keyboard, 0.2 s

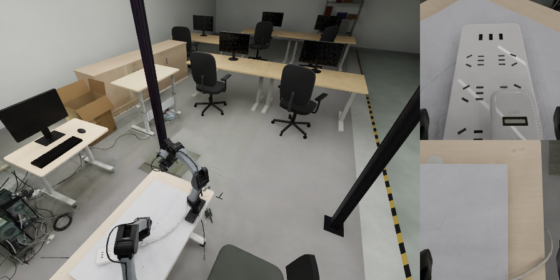R -307 1039 1026, -44 87 21, 42 0 91, 98. L -530 1279 577, -82 52 -25, -27 2 96, 97. Camera 1338, 0 62 78, 100 0 0

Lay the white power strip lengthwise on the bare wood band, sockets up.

-
